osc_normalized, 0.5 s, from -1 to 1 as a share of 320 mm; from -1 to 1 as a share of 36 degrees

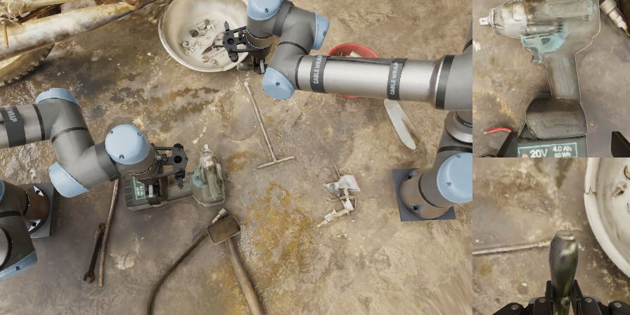R 397 -108 146, 7 -1 -100, 98 17 7, 21. L 44 182 169, 0 0 -100, -100 -7 0, 87. Camera -199 -13 1150, 29 -2 -96, -4 -100 1

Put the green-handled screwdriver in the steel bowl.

[0.223, 0.294, -0.066, -0.024, -0.110, 0.258, 1.00, 0.000, 0.000, 0.000, 0.000, 0.000, 0.000, -1.00]
